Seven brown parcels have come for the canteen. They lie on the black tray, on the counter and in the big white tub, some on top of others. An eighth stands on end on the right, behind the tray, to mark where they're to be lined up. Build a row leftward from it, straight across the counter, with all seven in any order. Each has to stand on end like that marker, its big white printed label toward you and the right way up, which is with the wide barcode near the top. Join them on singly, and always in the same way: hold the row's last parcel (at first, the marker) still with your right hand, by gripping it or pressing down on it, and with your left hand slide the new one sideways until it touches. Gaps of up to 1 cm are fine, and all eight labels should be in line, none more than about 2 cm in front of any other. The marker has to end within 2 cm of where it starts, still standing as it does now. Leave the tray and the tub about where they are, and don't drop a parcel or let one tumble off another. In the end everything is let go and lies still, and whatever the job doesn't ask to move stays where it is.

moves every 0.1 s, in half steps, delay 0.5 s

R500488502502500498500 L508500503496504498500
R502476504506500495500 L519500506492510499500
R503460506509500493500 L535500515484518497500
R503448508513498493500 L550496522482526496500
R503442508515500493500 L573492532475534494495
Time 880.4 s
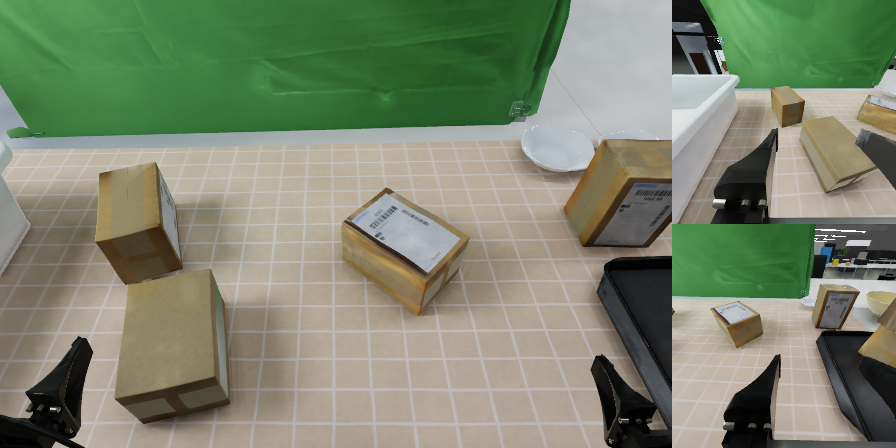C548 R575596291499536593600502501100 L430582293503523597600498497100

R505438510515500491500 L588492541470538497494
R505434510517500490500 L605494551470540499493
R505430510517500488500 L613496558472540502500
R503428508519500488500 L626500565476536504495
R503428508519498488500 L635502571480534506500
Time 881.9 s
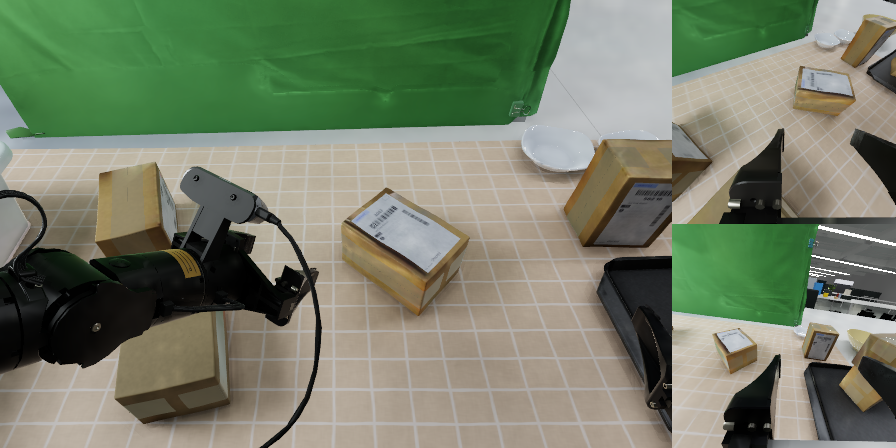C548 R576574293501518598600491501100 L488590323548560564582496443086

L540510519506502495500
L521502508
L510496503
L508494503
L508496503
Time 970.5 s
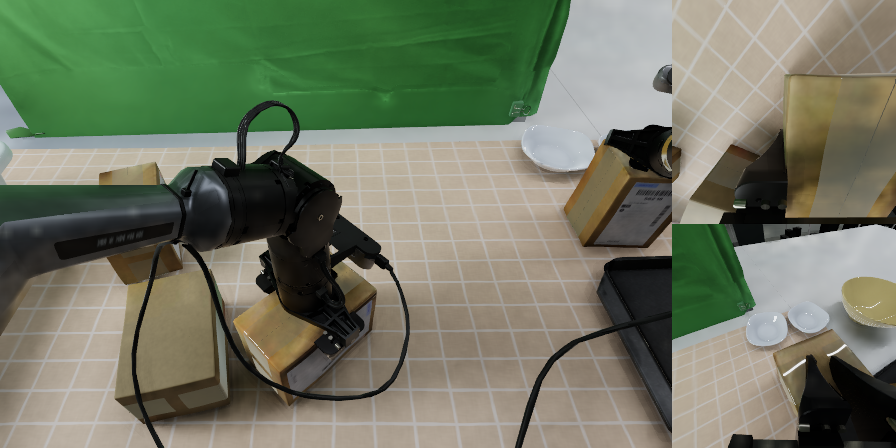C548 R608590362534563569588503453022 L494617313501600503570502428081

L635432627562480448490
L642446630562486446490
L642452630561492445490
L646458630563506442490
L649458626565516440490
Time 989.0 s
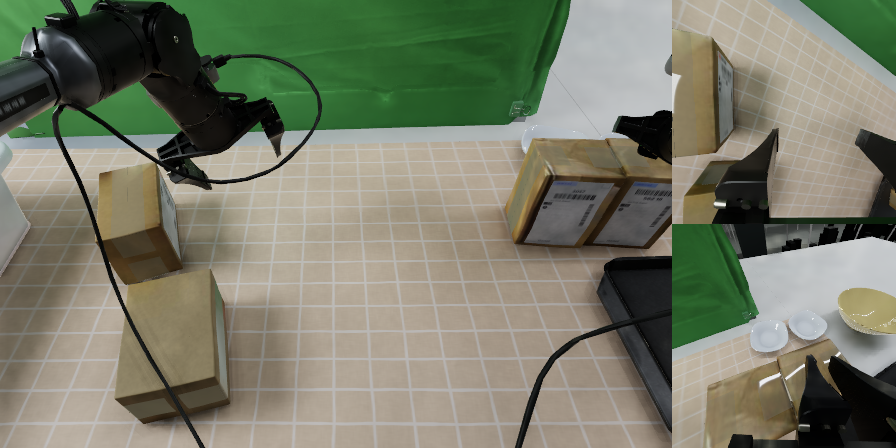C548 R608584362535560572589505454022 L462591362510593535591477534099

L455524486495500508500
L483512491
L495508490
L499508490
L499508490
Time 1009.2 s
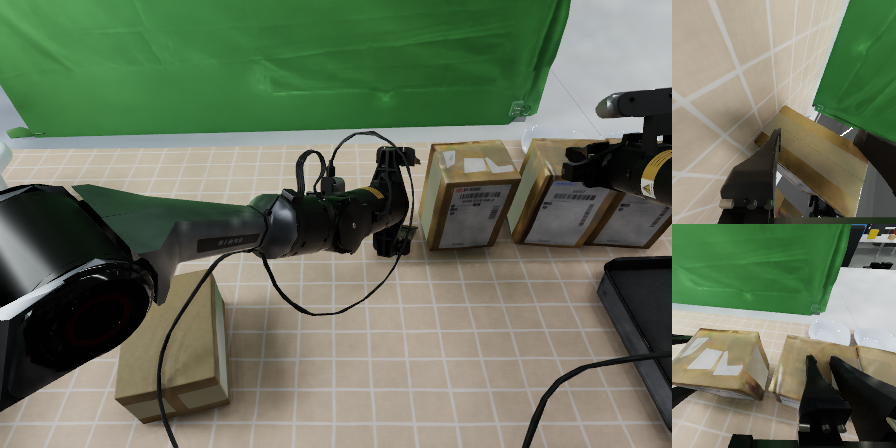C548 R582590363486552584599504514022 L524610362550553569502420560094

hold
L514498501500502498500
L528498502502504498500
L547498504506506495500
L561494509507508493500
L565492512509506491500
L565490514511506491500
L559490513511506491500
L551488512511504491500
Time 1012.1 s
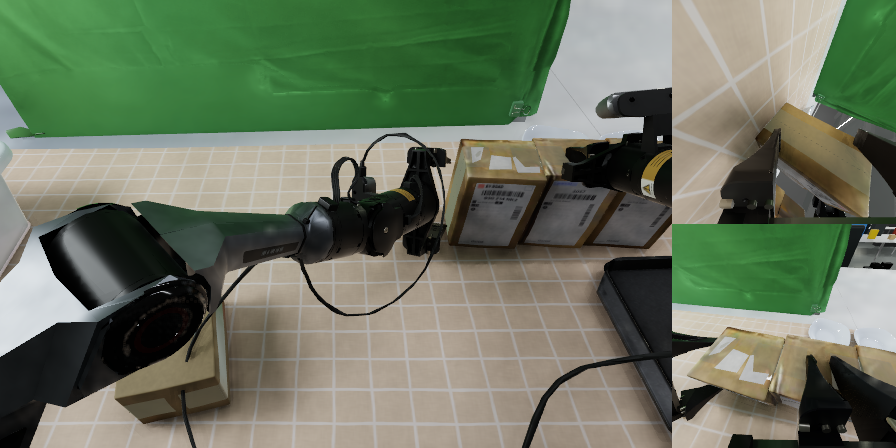C548 R582590363486552584599504514022 L536611364555548568501418557094

R498466502508500499500 L467494471510528541500
R500452500512500497500 L452496454513542559500
R500456502512500497500 L441496443518556573495
R500458504510500497500 L437496439523564578495
R501460506510500499500 L434496435523570578500
R501460508510500499500 L432498434523572576500
R501460508510500499500 L422498430522574574500
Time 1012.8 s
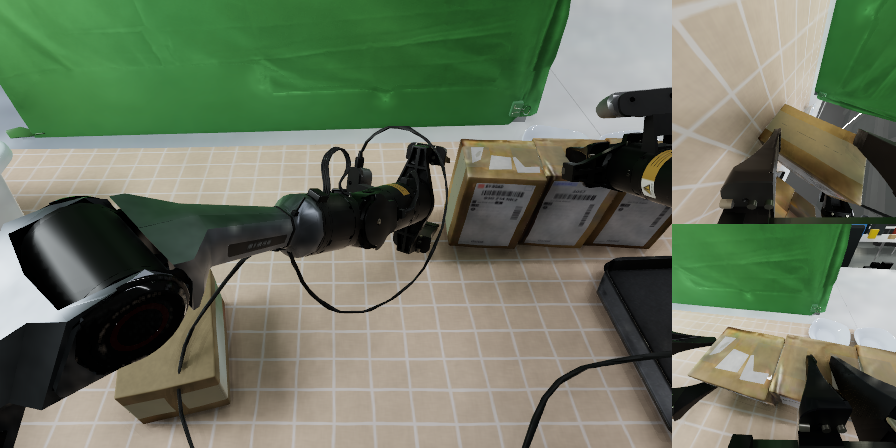C548 R582590362486552584599504514022 L533608362555552565516417553094

R501460508510500499500 L414496429522576572500
R501462508510500499500 L399496426520580571500
R501468508508500499500 L391494425518582569500
R499478506506500499500 L385494422516584567495
R498490504 L381494420514584565495
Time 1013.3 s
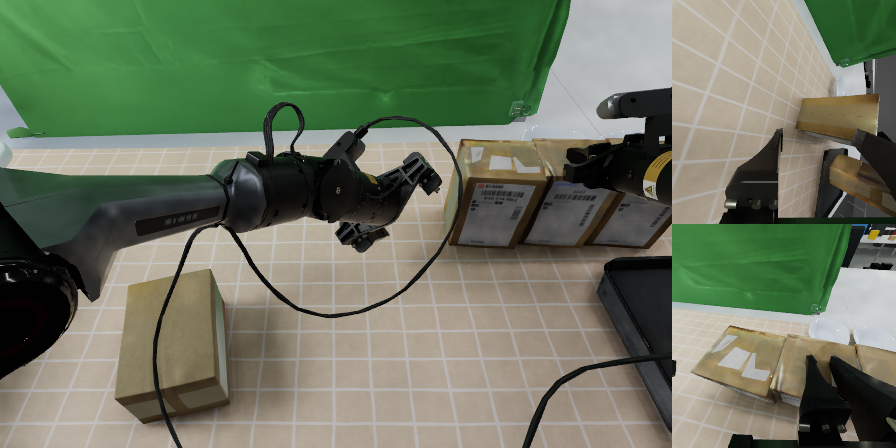C548 R582590362486552584599503514022 L521603352550570552573434519089

L376494416509586563500
L374494417507588562500
L370496413503590560500
L366498411499592558500
L374510417491584553500
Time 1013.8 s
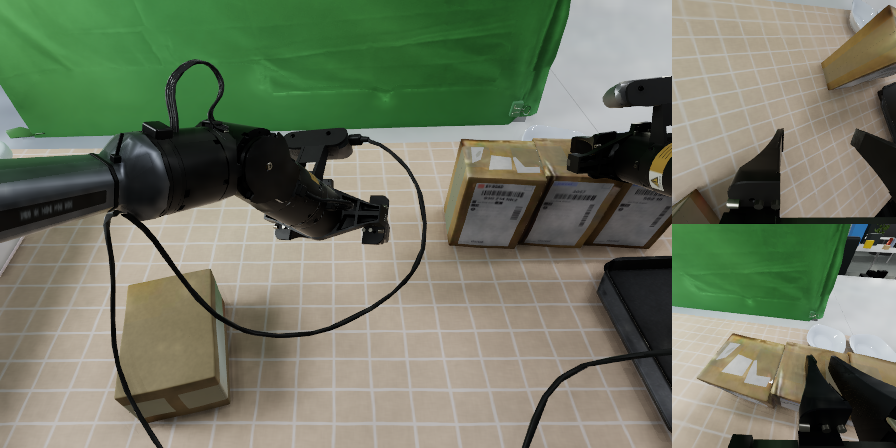C548 R582585362486549586599502514022 L503598337539584538590475464086

L385518424484576550500
L415530441479554538500
L438536457479536530500
L466528475485518517500
L481520484489508511500
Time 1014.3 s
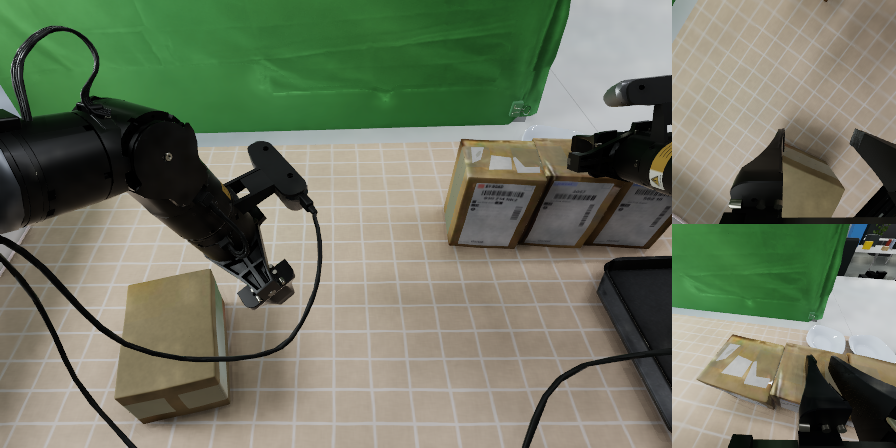C548 R582585363487548587599502514022 L482596321524593526560507420085

L489516489491502507500
L491514491492500505500
L493512491492500505500
L493512491492500505500
L495510490494500505500
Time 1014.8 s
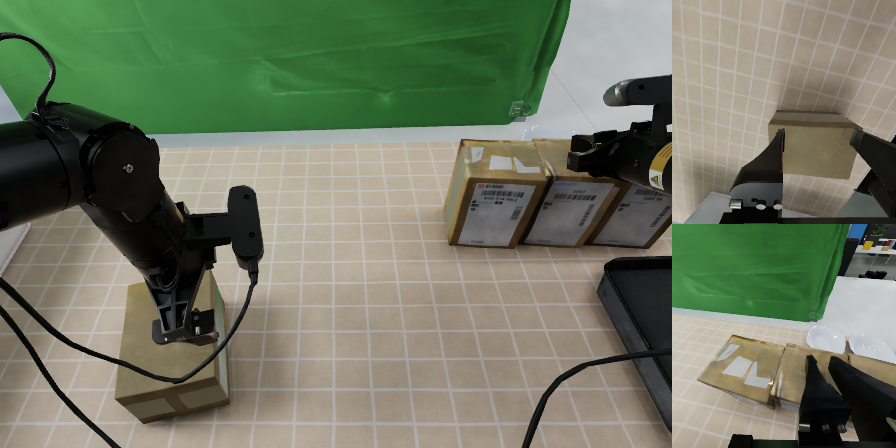C548 R582585363487548587599502514022 L467599311509599513524510403085

L495508494
L498504496
hold
hold
hold
L500508500498500500500
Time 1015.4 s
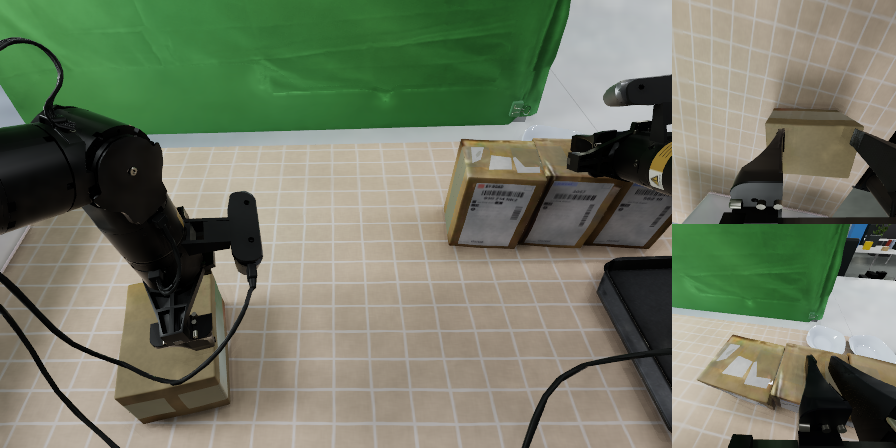C548 R582585363487548587599502514022 L466601310507599510523508403085

L500516500496500502500
L502528502492500503500
L502534504490500505500
L502532504492500505500
L502526504494500503500
L503516506
L502514504
L512510505
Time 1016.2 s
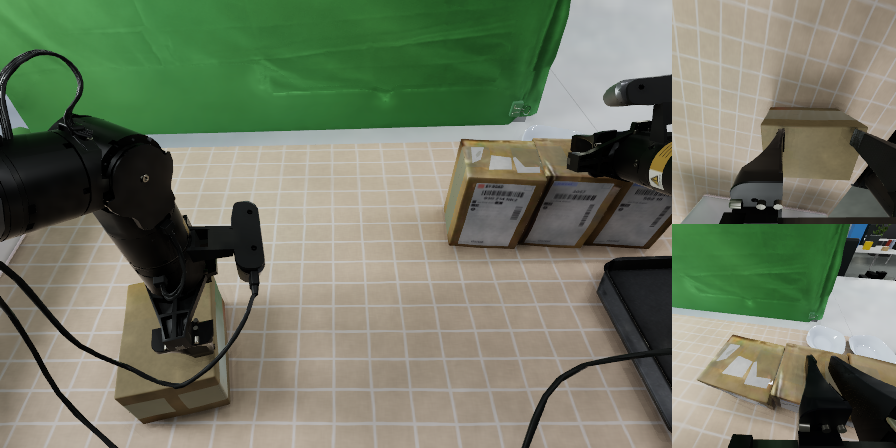C548 R582585363487548587599502514022 L465605309504600506523504403085

L523508506
L533508509498498502500
L541510512500498504500
L547512512500498504500
L547516512501498506500
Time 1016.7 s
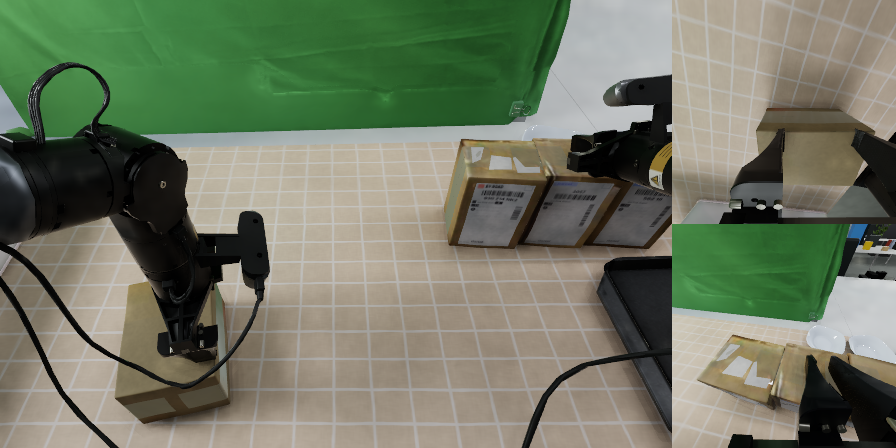C548 R582585363487548587599502514022 L465608309502600502523502403085

L543520512499498506500
L539524511497500506500
L535526509499500508500
L533526507499500508500
L531526507499500508500
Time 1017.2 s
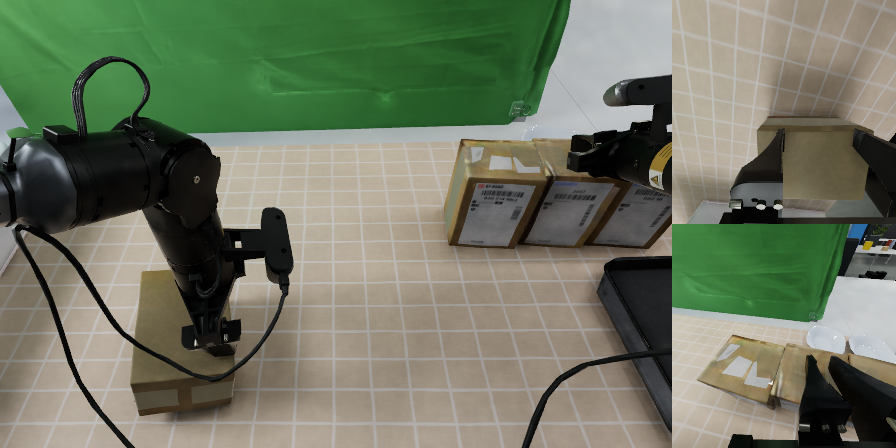C548 R582585363487548587599502514022 L471608310500600502523502403085

L533522509
L533518511
L535514511
L543496512508500495500
L549480514511504491500
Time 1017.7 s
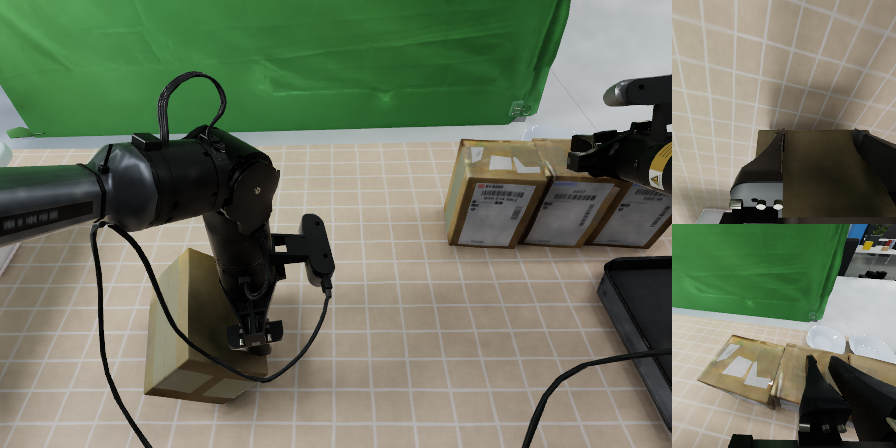C548 R582585363487548587599502514022 L479613312496600501523501403085

L554466517515504487500
L556460519517506485500
L542442518521494486506
L530424518527484486506
L507412513529462483508
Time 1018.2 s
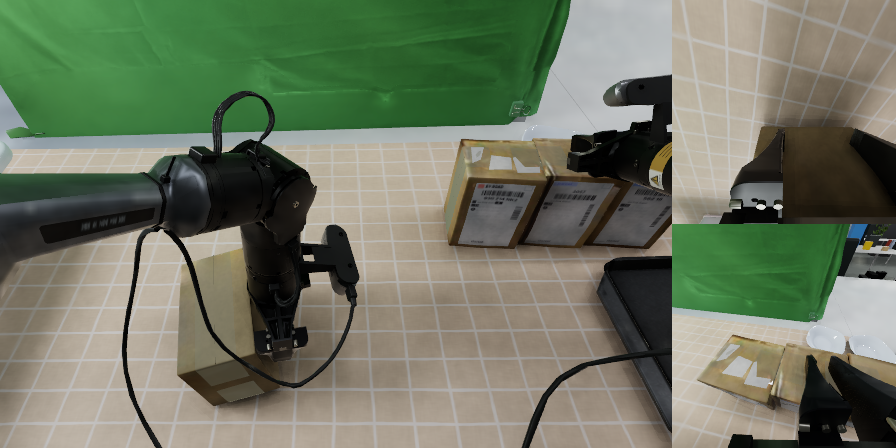C548 R582585363487548587599502514022 L485617313494600500522501402085

L489412511529444481506
L468424503522424478508
L453438494518410474506
L445450493514402473500
L441454495514398471500
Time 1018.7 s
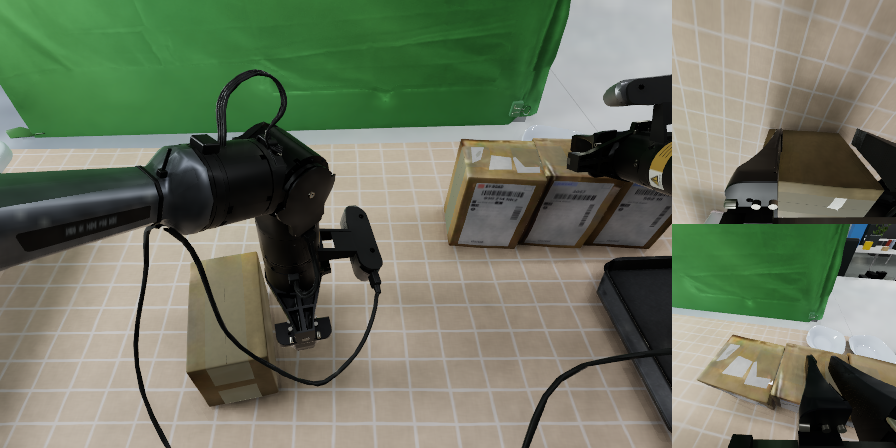C548 R582585363487548587599502514022 L491609315499600510525510404091

L439460495512398471500
L439464495512398471500
L441474495512398471500
L443482495512398471500
L449492494507402469500
